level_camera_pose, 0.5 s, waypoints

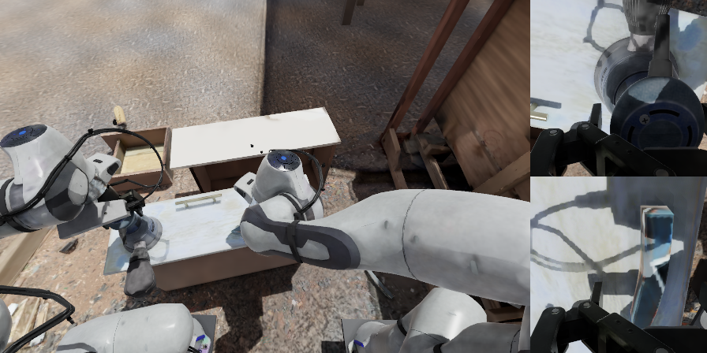R -62 716 297, -25 97 -3, 11 0 -99, 88. L -421 622 289, 0 100 0, -91 0 -41, 88. Camera 1111, -3 82 57, 100 4 0
R485679324475597497511500401088 L395655322500600500409500459088

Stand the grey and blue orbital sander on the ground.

L395655322500600499409500460088
